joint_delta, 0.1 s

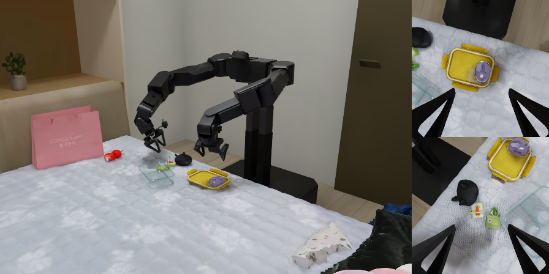R joints -77 22 100 -45 23 67 -59, 519 -169 105, -29 50 -82, 84 55 4, 99. L joints 86 -21 -111 59 -56 -47 81, 515 183 154, -38 -11 -92, -27 96 0, 99. Camera 1700 1211 818, -70 -63 -34, -67 74 0

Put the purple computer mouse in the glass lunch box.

R490465581547555451409500 L500500500500500500500499
